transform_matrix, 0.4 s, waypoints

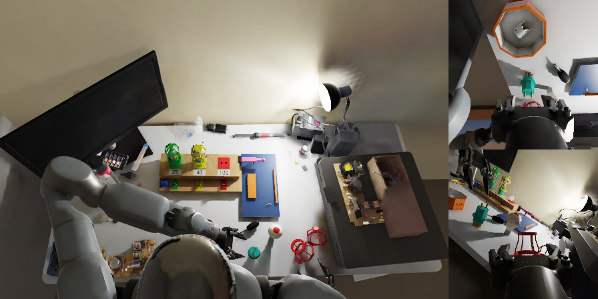R 122 -367 83, 93 29 -23, 37 -80 47, 79. L 184 -139 110, -11 -64 -76, 99 -13 -4, 58. Camera -20 -39 1305, 44 -3 -90, -2 -100 2
right matrix: 0.045 0.369 0.928 0.122 0.518 -0.804 0.294 -0.367 0.854 0.467 -0.227 0.083; gripper: 0.079
left matrix: 0.075 0.991 -0.113 0.184 0.758 -0.131 -0.639 -0.139 -0.648 -0.038 -0.761 0.110; gripper: 0.058

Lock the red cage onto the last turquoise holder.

right matrix: 0.045 0.368 0.929 0.123 0.517 -0.804 0.293 -0.367 0.855 0.467 -0.227 0.084; gripper: 0.080
left matrix: 0.148 0.982 -0.114 0.184 0.746 -0.187 -0.640 -0.149 -0.650 0.010 -0.760 0.108
